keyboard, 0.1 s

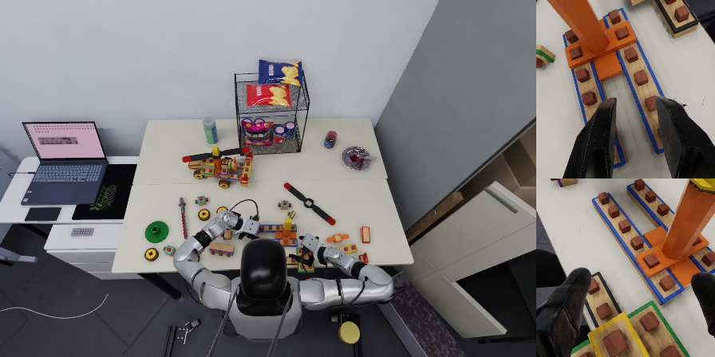R 133 1081 363, -72 57 40, 48 0 87, 69. L -14 1088 417, 74 67 -10, -31 20 -93, 28. Camera 1169, 1 85 53, 100 -2 0

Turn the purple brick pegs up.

L> a8 s3 i2 e3 j2 x1
